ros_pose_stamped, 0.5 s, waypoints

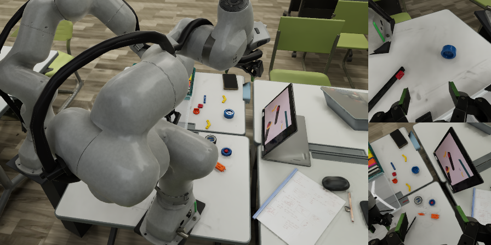R 345 -363 393, 47 1 -88, 0 -100 -1, 87. L 236 -79 92, -78 0 -62, -2 100 3, 76. Camera -476 -591 962, 64 34 -69, 48 -88 0
right_pose: {position: {x: 0.3452, y: -0.3633, z: 0.3931}, orientation: {x: -0.970, y: 0.003, z: -0.242, w: 0.005}}
right_gripper: {position: 0.0874}
left_pose: {position: {x: 0.2362, y: -0.0790, z: 0.0915}, orientation: {x: 0.016, y: -0.900, z: -0.010, w: 0.436}}
left_gripper: {position: 0.0757}

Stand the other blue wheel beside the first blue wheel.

left_pose: {position: {x: 0.4090, y: -0.1825, z: 0.0877}, orientation: {x: 0.261, y: -0.884, z: 0.089, w: 0.378}}
left_gripper: {position: 0.0753}
